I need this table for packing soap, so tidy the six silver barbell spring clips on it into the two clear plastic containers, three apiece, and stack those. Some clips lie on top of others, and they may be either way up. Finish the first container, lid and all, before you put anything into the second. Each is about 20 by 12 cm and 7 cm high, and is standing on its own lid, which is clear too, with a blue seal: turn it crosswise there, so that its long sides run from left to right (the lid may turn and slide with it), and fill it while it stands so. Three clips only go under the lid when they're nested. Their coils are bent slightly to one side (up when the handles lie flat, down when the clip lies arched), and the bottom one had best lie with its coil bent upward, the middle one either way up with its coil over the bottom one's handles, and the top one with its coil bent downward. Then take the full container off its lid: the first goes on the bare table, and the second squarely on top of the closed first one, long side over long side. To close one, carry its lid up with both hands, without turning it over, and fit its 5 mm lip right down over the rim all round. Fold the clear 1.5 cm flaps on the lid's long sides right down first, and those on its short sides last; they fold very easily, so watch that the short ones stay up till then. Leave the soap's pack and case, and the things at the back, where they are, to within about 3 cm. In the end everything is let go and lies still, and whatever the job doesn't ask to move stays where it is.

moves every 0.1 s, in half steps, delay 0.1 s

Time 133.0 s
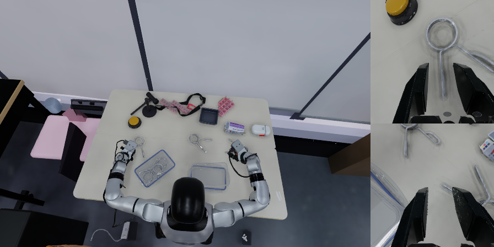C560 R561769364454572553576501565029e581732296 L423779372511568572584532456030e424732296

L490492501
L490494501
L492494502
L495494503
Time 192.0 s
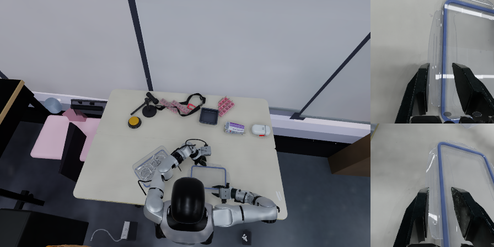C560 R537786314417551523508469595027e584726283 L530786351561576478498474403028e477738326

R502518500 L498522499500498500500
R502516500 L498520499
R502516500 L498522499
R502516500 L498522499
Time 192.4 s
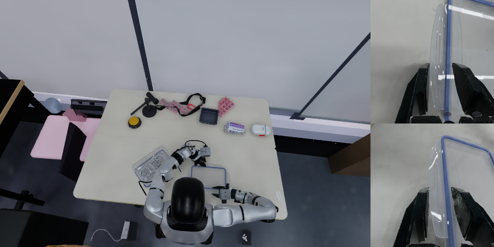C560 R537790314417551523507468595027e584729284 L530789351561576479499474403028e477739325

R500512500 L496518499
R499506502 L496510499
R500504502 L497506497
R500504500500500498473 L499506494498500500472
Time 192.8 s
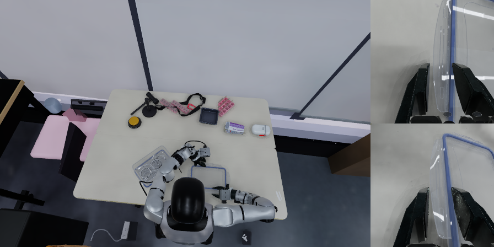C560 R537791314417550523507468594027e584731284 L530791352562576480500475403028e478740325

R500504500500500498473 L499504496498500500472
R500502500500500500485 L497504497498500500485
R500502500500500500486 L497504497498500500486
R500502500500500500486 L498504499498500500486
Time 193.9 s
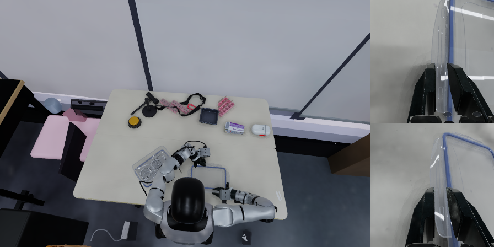C560 R537791314417551523507468594015e584731284 L530791351562576479499474403015e479740325

hold
R500482500 L498482500
R500462500 L500460500
R498438500 L498438500
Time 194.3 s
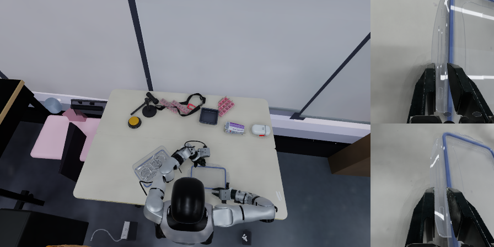C560 R537790314417551522506468595015e584729284 L529791351561576478499473404015e478739325

R497426505500500502490 L500422506
R496418507 L496412509503496495490
R492414508 L494406508503496495490
R492412508500500502490 L494402508503496497490
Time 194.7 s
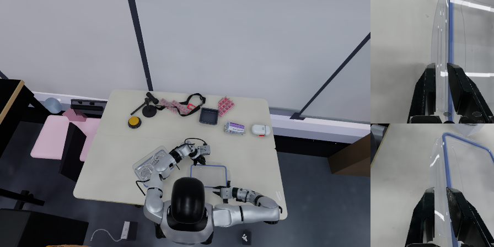C560 R537778314417552521504468595015e584719281 L528780350560577477499472404014e473735327

R489410507 L492402508503496497490
R489410507 L492404508503494495490
R489410507501500504490 L489404507503494495490
R484412508501496504490 L482404509503492495490
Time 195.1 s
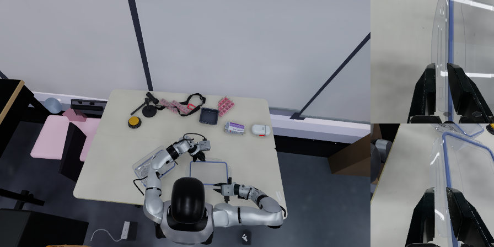C560 R536764314417553519502469595015e582708277 L527766350560577478501472404014e469727329

R478412510503494505490 L474406511503490497490
R462434514503488505490 L451428510503484495490
R453454516501484504490 L435448510505480495490
R458474515501486504490 L447466509505484495490
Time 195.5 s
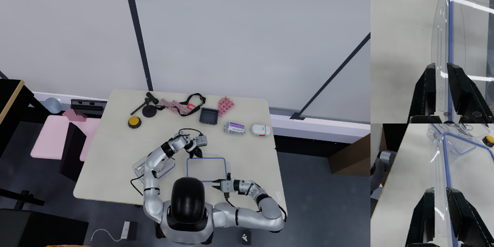C560 R531752315416552515497468595015e579702274 L520754351561577481507471405014e464721329

R460482514500486502490 L447474509507482496490
R454488516502482501490 L437478510507480496490
R458488515502484501490 L444480508505482495490
R458490515502486500490 L444478508507482494490
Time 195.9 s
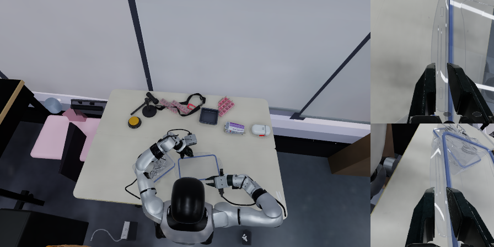C560 R524751317414551505487469594015e581707278 L508753351563577488518471406014e454721326

R454490516502484500490 L438478508507480494490
R458488515504484501490 L444478508507484496490
R459488517502484501490 L445476510509484496490
R455488518504482501490 L438478510509480496490
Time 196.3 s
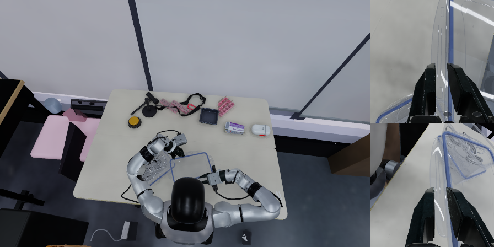C560 R516751319414551496478470593015e583715286 L498752352563577495528471409014e445722322

R461488516504484501490 L446480508509484494490
R461490516504486501490e487542553 L447476509511484495490
R454490520504482501490e477544562 L438478510509482496490
R457488519507484502490 L444478508509484496490
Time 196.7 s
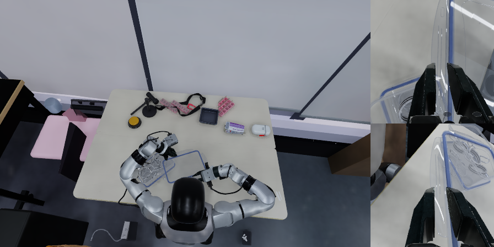C560 R509751321415551486468471590015e581722295 L487753351563578502538471412014e438722317

R458488521506484500490 L445478510511484495490
R453492518504482501490 L438480508509482496490
R457490517504484501490 L444480506509484496490
R457492519504484501490 L444480508509486496490
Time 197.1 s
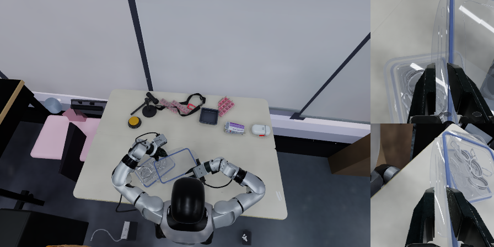C560 R499751324417551476457471585015e574729307 L473752351562578510549471418014e431721309

R450492521505482503490 L436482508509484496490
R455490518505484503490 L444482508509484496490
R455488520505484503490 L444480508511484495490
R450486523507482504490 L438480510512484497490
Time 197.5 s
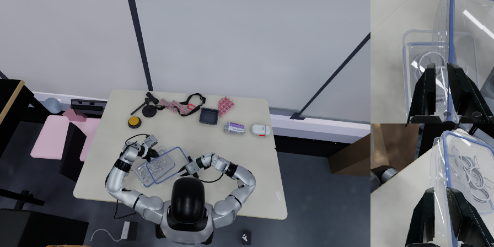C560 R492752326420551468450472582015e567731314 L464753351561578515556471422014e428719304

R454486520505484505490 L442480509510484498490
R459486519505488505490 L451480510510488498490
R461486516506490507490 L455484509510490498490
R461486516508490506490 L453484508510490499490
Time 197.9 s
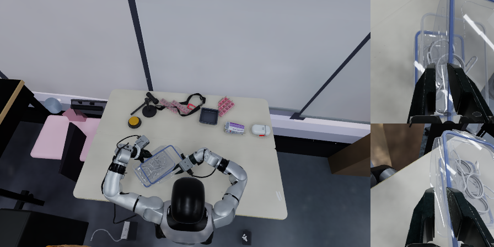C560 R484753328424552460442473577015e558732320 L454753351560577521563471428014e426718299

R467482515506492507490 L461486510510492499490
R478480512506494507490 L475482508510494499490
R480482509506496507490 L480486509508496500490
R479484507506496509490 L480488509508498500490
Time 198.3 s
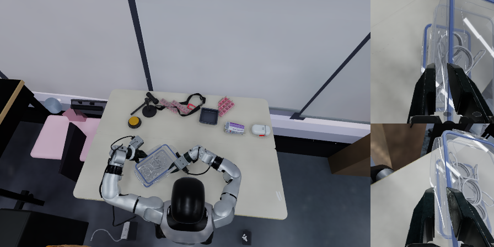C560 R481754330425552458439473574015e553733322 L449754351559577524566471430014e425718297

R479484507506498507490 L478490510508498500490
R477482506506498509490 L479492507508498500490
R479482505506498507490 L479490507508498500490
R477484506506498509490 L477490508508498500490
